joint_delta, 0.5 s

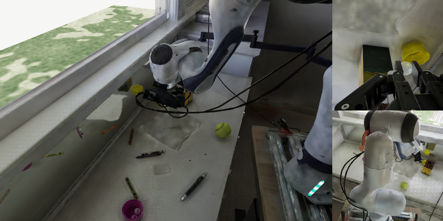R joints -3 22 -21 -127 -57 150 130, 514 -295 85, 2 -58 -81, 98 -15 13, 20. Camera 378 511 645, 15 -77 -63, -98 -19 0

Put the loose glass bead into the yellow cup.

R517568483587493439550480
